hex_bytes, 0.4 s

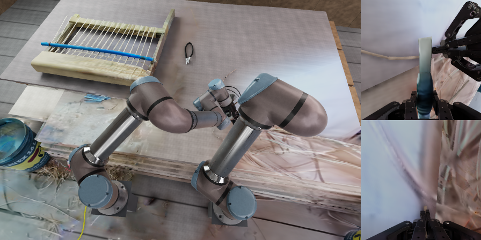R 452 1054 583, -7 100 1, -19 -1 -98, 3. L 357 1040 533, 53 77 -37, 64 -64 -42, 31. Camera 1107, 1 88 47, 100 -1 0

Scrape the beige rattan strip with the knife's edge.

8F182C80C80B8048C0FFF88187A8EC8117338F3FFF
